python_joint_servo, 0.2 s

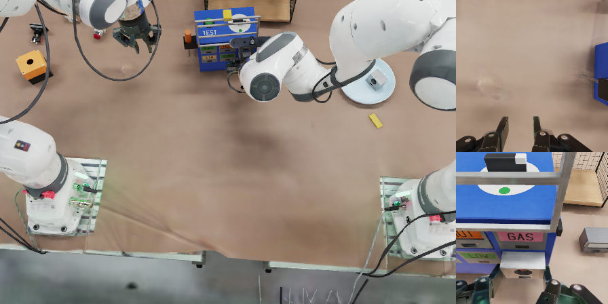R joints 62 29 -4 -117 -87 150 128, 408 -1 74, 69 10 -72, 14 -99 0, 51. L joints -13 -5 -16 -147 -4 143 -34, 390 309 142, 0 0 -100, 15 -99 0, 29. Camera -250 19 1061, 34 2 -94, 6 -100 0
right.servo_j([1.075, 0.498, -0.077, -2.037, -1.523, 2.619, 2.234])
right.gripper.move(0.051)
left.servo_j([-0.230, -0.083, -0.272, -2.562, -0.064, 2.499, -0.597])
left.gripper.move(0.029)

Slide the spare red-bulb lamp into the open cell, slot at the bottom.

right.servo_j([1.068, 0.505, -0.077, -2.026, -1.520, 2.623, 2.227])
right.gripper.move(0.011)
left.gripper.move(0.030)
